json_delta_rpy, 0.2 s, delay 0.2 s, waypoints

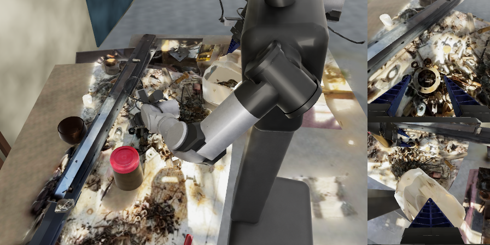R 142 -382 203, 45 37 -81, 42 -89 -18, 0. L 438 -54 52, 42 -56 -71, -79 -61 1, 90. Camera 90 789 985, 14 -67 -73, -98 -21 0

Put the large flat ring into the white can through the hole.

{"right": {"position": {"x": -0.2, "y": 0.1, "z": 0.4}, "rotation": {"roll": 0.1, "pitch": -0.5, "yaw": 0.2}}, "left": {"position": {"x": 0.2, "y": 1.0, "z": -22.2}, "rotation": {"roll": 0.2, "pitch": 0.0, "yaw": 0.1}, "grip": 0.80}}
